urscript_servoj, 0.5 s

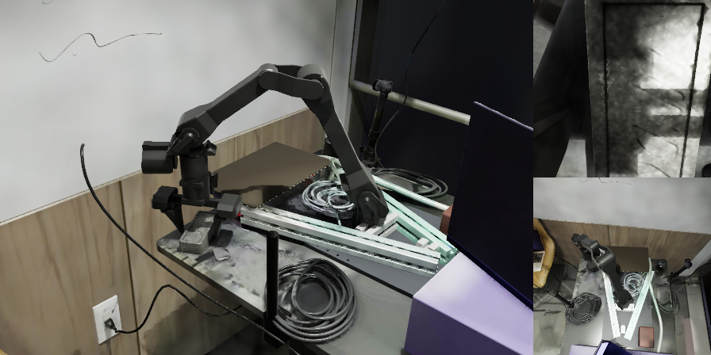R joints 44 117 81 -54 0 104, 266 261 20, 0 0 -100, -86 -51 0, 76. Camera -514 864 698, 60 -63 -49, -72 -69 0
servoj([0.7727, 2.0374, 1.4122, -0.9488, -0.0015, 1.8117])
rq_move(30)

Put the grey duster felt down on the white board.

servoj([0.7727, 2.0367, 1.4122, -0.9575, -0.0013, 1.8117])
rq_move(34)
